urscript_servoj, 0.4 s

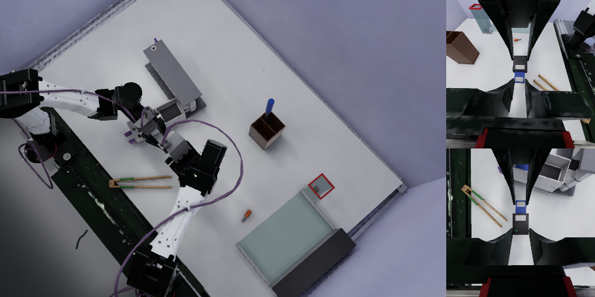R joints 24 92 70 -47 -42 -61, 272 -78 127, -5 72 -69, 100 7 1, 36. L joints -31 94 40 35 53 14, 268 -10 122, 7 -98 -19, -100 -8 1, 23. Camera 199 -348 1356, 15 18 -97, 75 -66 0
servoj([0.4260, 1.6126, 1.2270, -0.8266, -0.7315, -1.0684]) # right
rq_move(150) # right
servoj([-0.5345, 1.6432, 0.7002, 0.6169, 0.9280, 0.2447]) # left
rq_move(188) # left

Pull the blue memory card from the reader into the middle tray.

servoj([0.4282, 1.6137, 1.2248, -0.8300, -0.7344, -1.0641]) # right
rq_move(187) # right
servoj([-0.4642, 1.5616, 0.6411, 0.5519, 0.9863, 0.3064]) # left
rq_move(221) # left
